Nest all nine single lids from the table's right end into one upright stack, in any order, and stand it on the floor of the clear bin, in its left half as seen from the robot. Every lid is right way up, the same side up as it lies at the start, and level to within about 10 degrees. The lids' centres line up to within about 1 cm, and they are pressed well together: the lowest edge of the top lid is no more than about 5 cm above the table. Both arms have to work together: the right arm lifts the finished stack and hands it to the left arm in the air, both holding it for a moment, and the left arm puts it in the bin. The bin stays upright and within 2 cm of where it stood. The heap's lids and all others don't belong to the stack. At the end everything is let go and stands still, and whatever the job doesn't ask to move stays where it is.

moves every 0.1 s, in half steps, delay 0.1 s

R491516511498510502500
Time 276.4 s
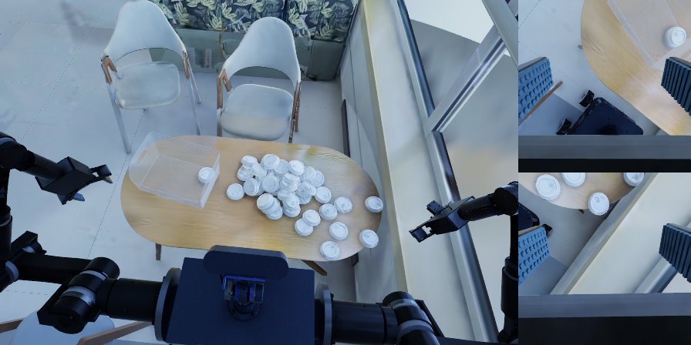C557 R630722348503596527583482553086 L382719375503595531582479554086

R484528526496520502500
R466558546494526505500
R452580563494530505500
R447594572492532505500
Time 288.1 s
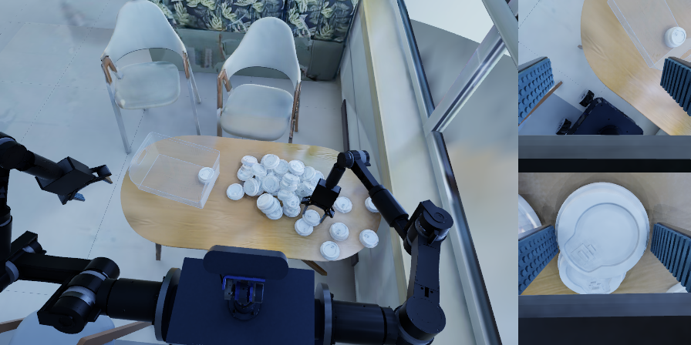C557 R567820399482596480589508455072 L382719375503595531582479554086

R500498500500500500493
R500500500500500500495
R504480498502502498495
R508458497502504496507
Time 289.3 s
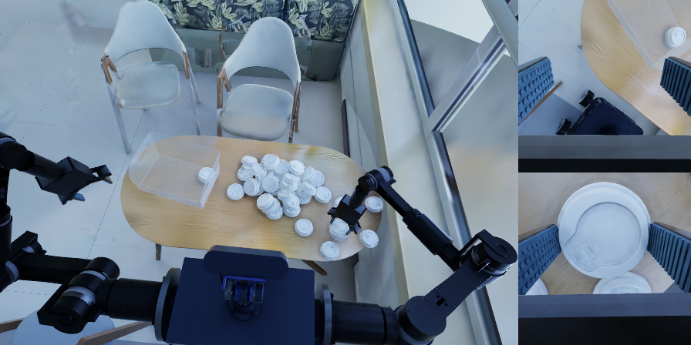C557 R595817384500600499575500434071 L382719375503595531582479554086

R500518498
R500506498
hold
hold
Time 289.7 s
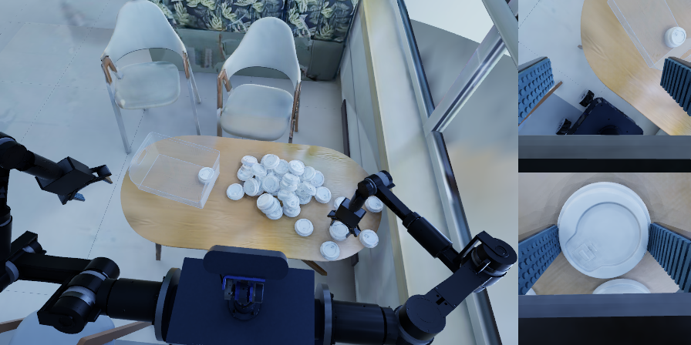C557 R595819384499600500575500434072 L382719375503595531582479554086

hold
R500498500500500500514
R500498500500500500513
R508482499500502500511
R514464497500506500506
R561472488500514500500
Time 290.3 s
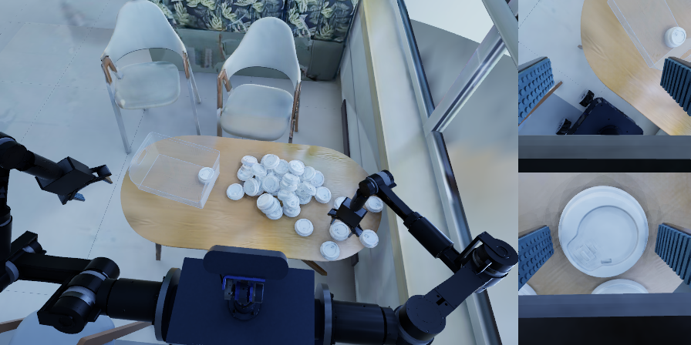C557 R598816383499600500573501432081 L382719375503595531582479554086

R600488478500520500500
R622498474500524498500
R620502474500524498500
R590502479500522500500
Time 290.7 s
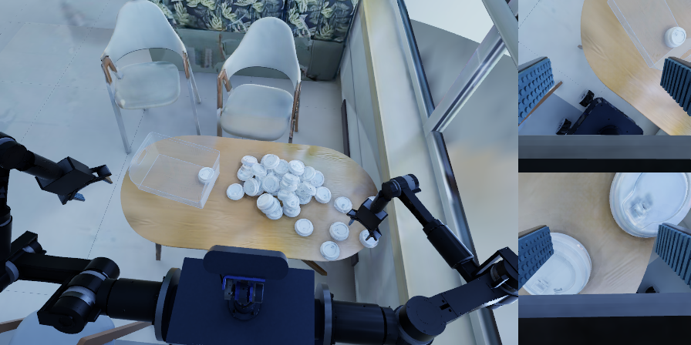C557 R620815379500600500562500422081 L382719375503595531582479554086

R561500484500518500500
R527500493500510500500
R508500499
hold
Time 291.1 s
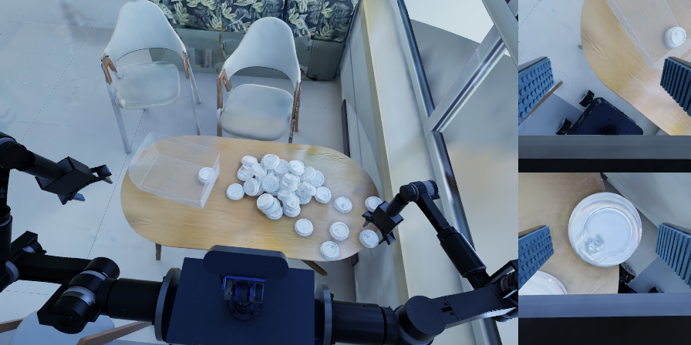C557 R627815377500600500556500417081 L382719375503595531582479554086

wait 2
R496516496500512500500
R491534493498526500500
R495540492498524500495
R498538496500516500495
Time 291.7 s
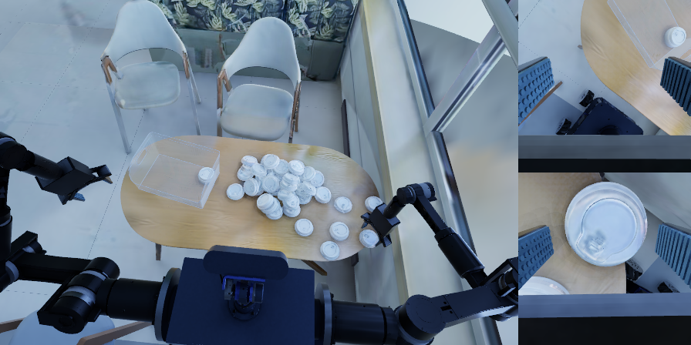C557 R625820376500600499545499410081 L382719375503595531582479554086

R500522498500508500495
R500508498500502500493
R500502500500500500493
R500500500500500500495
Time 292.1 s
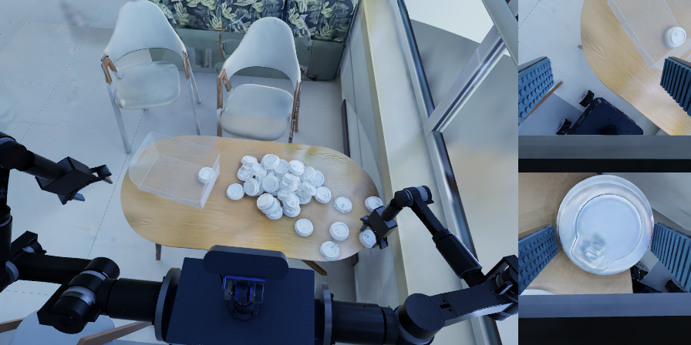C557 R626823376500600499541499409073 L382719375503595531582479554086

R500500500500500500493
R500500500500500500495
R500484500500500500495
R498468502500500500507
